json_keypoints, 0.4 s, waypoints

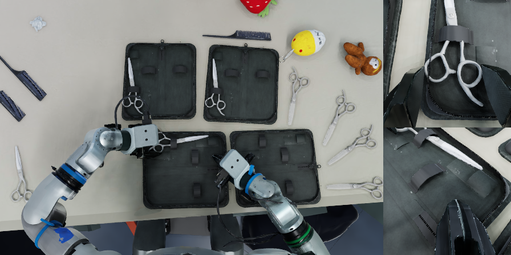R 226 -98 15, 58 58 -57, 71 -71 1, 0. L 282 53 17, 2 -67 -75, -100 -2 -2, 55. Camera 152 -9 845, 19 -4 -98, -9 -100 2
{"right": {"points": [156.0, -167.5, 83.6, 219.1, -91.3, 14.9, 233.2, -105.5, 15.1]}, "left": {"points": [279.2, 133.3, 106.3, 244.6, 52.7, 16.2, 319.8, 54.1, 17.5]}}

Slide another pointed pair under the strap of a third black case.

{"right": {"points": [154.9, -168.0, 81.7, 216.2, -92.2, 11.1, 230.3, -106.3, 11.0]}, "left": {"points": [278.4, 130.5, 106.1, 263.6, 50.2, 16.5, 297.7, 50.4, 17.2]}}
